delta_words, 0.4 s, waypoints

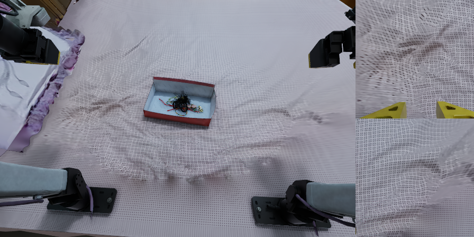R 371 236 324, 4 87 50, 100 -1 -6, 94. L -345 238 369, 1 87 49, 100 2 -5, 22. Camera 548, -2 81 59, 100 3 0

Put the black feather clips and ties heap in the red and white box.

R left 2 up 2 near 1 ccw 1 open 1 L right 0 tipaway 0 open 1
